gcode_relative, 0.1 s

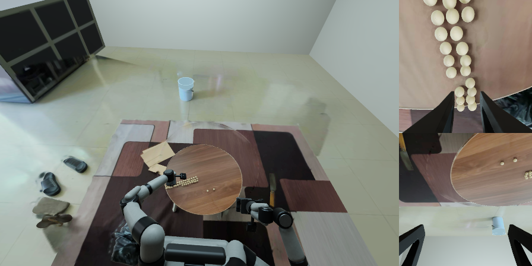R 278 -256 335, 57 -2 -82, 1 100 -2, 89. L 492 203 47, 1 -1 -100, -98 -21 -1, 27. Camera -82 5 1218, 69 1 -72, 6 -100 4

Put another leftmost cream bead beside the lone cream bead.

T1 G91 G1 X0.0 Y0.0 Z0.0 A0.0 B0.0 C0.0 S89.0
T2 G91 G1 X0.0 Y0.4 Z-2.0 A0.0 B0.0 C0.0 S28.0
